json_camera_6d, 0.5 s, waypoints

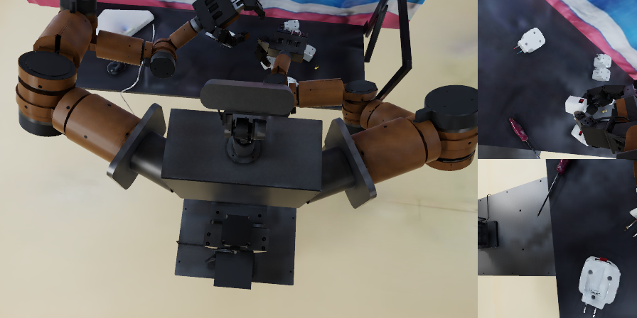R 137 -388 1360, -26 47 85, -78 42 -47, 38, tips -95 -74 149, -104 -125 152, -70 -129 147, -37 -90 43, -19 -109 36. L 40 -461 1179, 58 19 79, 43 -90 -11, 64, tips -95 72 151, -113 138 155, -88 156 152, -36 90 44, -19 109 34. Camera 1281, 1 -27 -96
{"right": {"position": [0.137, -0.388, 1.360], "rotation": [0.575, 0.777, -0.255, -0.777, 0.421, -0.468], "gripper": 0.038, "thumb": [-0.095, -0.074, 0.149], "index": [-0.104, -0.125, 0.152], "middle": [-0.070, -0.129, 0.147], "ring": [-0.037, -0.090, 0.043], "little": [-0.019, -0.109, 0.036]}, "left": {"position": [0.040, -0.461, 1.179], "rotation": [-0.687, -0.405, 0.603, 0.432, -0.895, -0.109], "gripper": 0.064, "thumb": [-0.095, 0.072, 0.151], "index": [-0.113, 0.138, 0.155], "middle": [-0.088, 0.156, 0.152], "ring": [-0.036, 0.090, 0.044], "little": [-0.019, 0.109, 0.034]}}

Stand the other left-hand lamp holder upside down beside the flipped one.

{"right": {"position": [0.191, -0.380, 1.363], "rotation": [0.638, 0.590, -0.495, -0.712, 0.697, -0.085], "gripper": 0.036, "thumb": [-0.095, -0.074, 0.149], "index": [-0.104, -0.125, 0.152], "middle": [-0.070, -0.129, 0.147], "ring": [-0.037, -0.090, 0.043], "little": [-0.019, -0.109, 0.035]}, "left": {"position": [0.040, -0.461, 1.179], "rotation": [-0.687, -0.405, 0.604, 0.431, -0.895, -0.110], "gripper": 0.063, "thumb": [-0.094, 0.072, 0.151], "index": [-0.113, 0.139, 0.155], "middle": [-0.088, 0.156, 0.152], "ring": [-0.037, 0.090, 0.043], "little": [-0.019, 0.110, 0.034]}}
